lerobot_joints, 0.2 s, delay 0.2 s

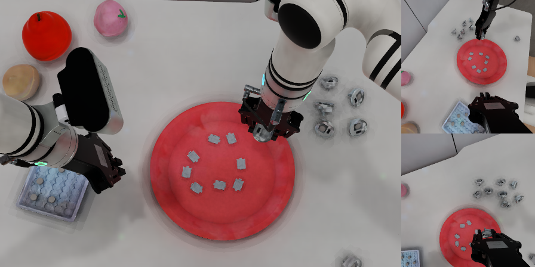R joints 75 110 -117 -48 56 85 67, 384 -55 100, 2 4 -100, -32 -95 -5, 31. L joints -46 -66 149 95 93 43 -158, 313 165 112, 10 -33 -94, -92 -38 3, 9. Camera 109 38 780, 36 1 -93, 2 -100 0
{"right_j1.pos": 74.6, "right_j2.pos": 109.7, "right_j3.pos": -117.0, "right_j4.pos": -47.9, "right_j5.pos": 56.2, "right_j6.pos": 85.0, "right_j7.pos": 66.5, "right_grip.pos": 50, "left_j1.pos": -46.4, "left_j2.pos": -65.5, "left_j3.pos": 149.3, "left_j4.pos": 94.8, "left_j5.pos": 93.0, "left_j6.pos": 42.9, "left_j7.pos": -157.8, "left_grip.pos": 15}

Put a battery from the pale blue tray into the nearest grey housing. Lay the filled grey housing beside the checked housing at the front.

{"right_j1.pos": 74.8, "right_j2.pos": 110.0, "right_j3.pos": -110.7, "right_j4.pos": -45.5, "right_j5.pos": 62.1, "right_j6.pos": 86.9, "right_j7.pos": 70.9, "right_grip.pos": 29, "left_j1.pos": -48.0, "left_j2.pos": -67.8, "left_j3.pos": 145.5, "left_j4.pos": 91.9, "left_j5.pos": 84.6, "left_j6.pos": 44.9, "left_j7.pos": -142.8, "left_grip.pos": 0}
